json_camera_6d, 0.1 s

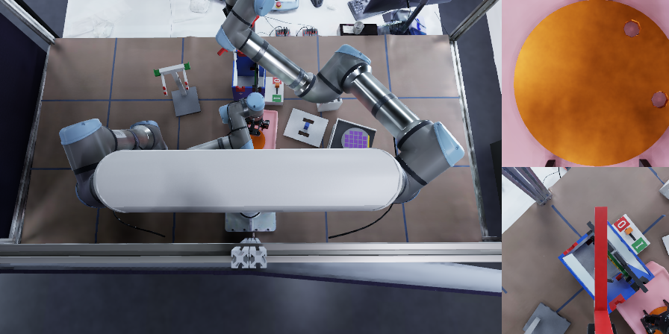R -49 -543 1215, 1 22 98, 74 65 -16, 14. L 22 -208 1580, 1 22 98, -97 -22 6, 74. Camera 1607, -1 -21 -98
{"right": {"position": [-0.049, -0.543, 1.215], "rotation": [0.670, -0.726, 0.154, 0.742, 0.652, -0.155], "gripper": 0.014}, "left": {"position": [0.022, -0.208, 1.580], "rotation": [-0.232, 0.950, -0.207, -0.973, -0.224, 0.060], "gripper": 0.074}}

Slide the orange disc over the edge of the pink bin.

{"right": {"position": [-0.049, -0.543, 1.215], "rotation": [0.671, -0.725, 0.154, 0.741, 0.653, -0.155], "gripper": 0.000}, "left": {"position": [0.021, -0.203, 1.577], "rotation": [-0.236, 0.949, -0.208, -0.972, -0.228, 0.061], "gripper": 0.074}}
